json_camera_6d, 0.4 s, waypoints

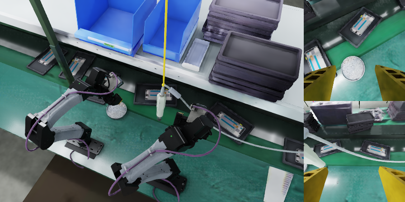R 177 78 974, 29 -34 89, 93 32 -19, 93. L -185 -37 1195, 50 9 86, 60 68 -42, 71. Camera 1152, 0 -56 -83
{"right": {"position": [0.177, 0.078, 0.974], "rotation": [0.217, -0.884, -0.413, 0.931, 0.315, -0.185], "gripper": 0.093}, "left": {"position": [-0.185, -0.037, 1.195], "rotation": [0.623, -0.729, -0.283, 0.603, 0.678, -0.421], "gripper": 0.071}}

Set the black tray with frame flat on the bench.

{"right": {"position": [0.177, 0.078, 0.974], "rotation": [0.217, -0.884, -0.413, 0.931, 0.315, -0.185], "gripper": 0.093}, "left": {"position": [-0.125, -0.028, 1.234], "rotation": [0.747, -0.591, -0.303, 0.431, 0.779, -0.456], "gripper": 0.065}}
